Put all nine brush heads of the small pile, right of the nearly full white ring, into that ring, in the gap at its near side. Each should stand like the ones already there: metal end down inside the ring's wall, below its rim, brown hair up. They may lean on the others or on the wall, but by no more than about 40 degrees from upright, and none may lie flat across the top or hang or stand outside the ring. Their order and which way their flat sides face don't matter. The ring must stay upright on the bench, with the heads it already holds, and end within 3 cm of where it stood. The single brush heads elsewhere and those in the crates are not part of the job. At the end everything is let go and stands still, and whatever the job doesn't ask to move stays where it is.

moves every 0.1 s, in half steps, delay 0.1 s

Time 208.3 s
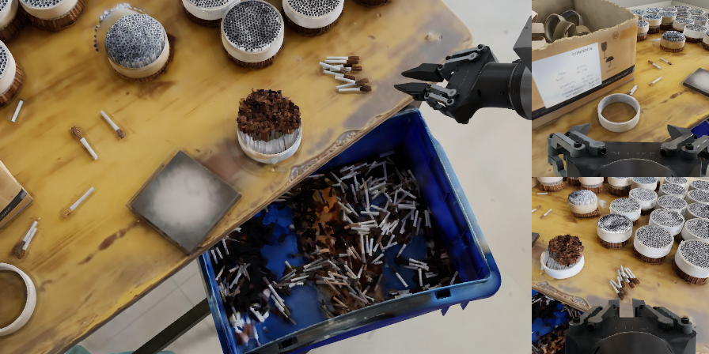C571 R540712356438569536547496588017e652658267 L427709268495557582600497508104e490673138

R477518532496490494500
R478518521496490494500
R482516516497490497500
R485512513497492497500
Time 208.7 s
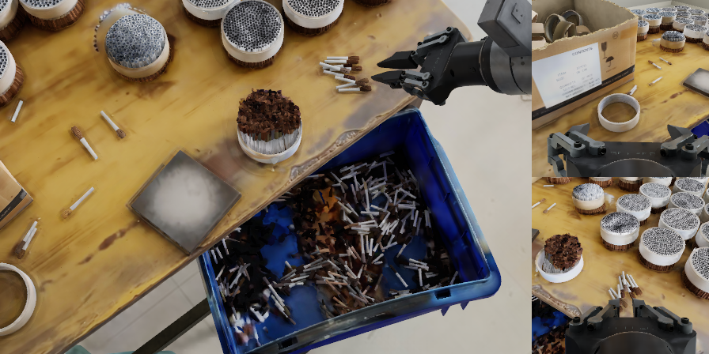C571 R535715360438572530541496591017e648657277 L427709268495557582600497508104e490673138

R491510511e493480530
R490508507498494499500e498474530
R499510508497492497500
R496508509497492497500
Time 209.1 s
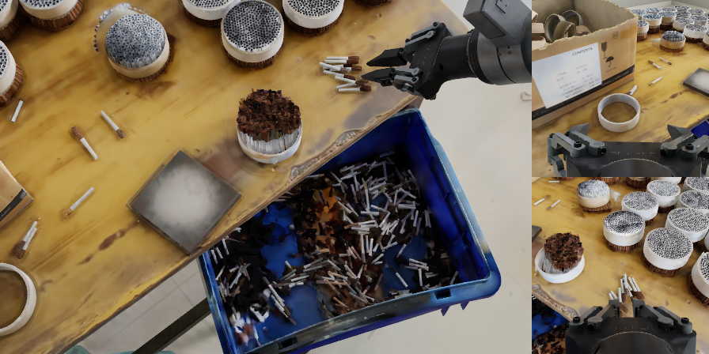C571 R533717362437574526536498593017e646654283 L427709268495557582600497508104e490673138

R492508508497492497500
R491508505497492497500e491482526
R496506505e497476523
R504502506
